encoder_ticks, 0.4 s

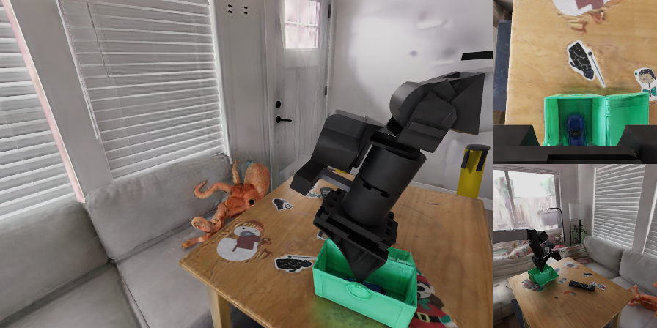R joints 26 137 129 -64 4 12, 452 214 64, 31 7 -95, 23 -97 0, 33. Camera 355 521 358, 71 -61 -36, -67 -74 -8
2341,3607,3518,1322,2095,2181,33

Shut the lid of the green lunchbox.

2306,3481,3431,1341,2041,2179,31
